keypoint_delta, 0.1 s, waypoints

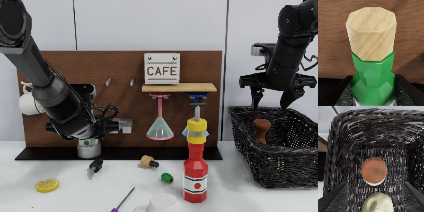R 258 209 736, -2 87 50, 100 1 3, 63. L -179 283 766, -8 43 90, 100 1 9, 45. Camera 355, 0 28 96, 100 0 0

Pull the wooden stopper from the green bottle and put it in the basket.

R492494497514500499484500498 L500489500487499499511499501
